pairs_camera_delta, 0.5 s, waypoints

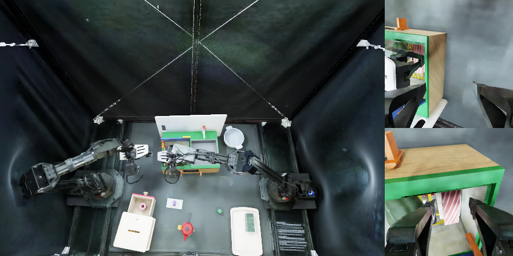R -120 177 1196, -21 38 90, -98 -6 -20, 43. L -238 143 1109, 33 37 87, -94 24 25, 62. Camera 1239, 2 -44 -90

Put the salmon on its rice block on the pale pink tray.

R: position x=+2 y=+8 z=+19 rotation rx=-0.8 ry=+0.2 rz=-0.1 grip=+1 | L: position x=-1 y=+1 z=+3 rotation rx=-0.5 ry=-0.5 rz=+0.2 grip=+1
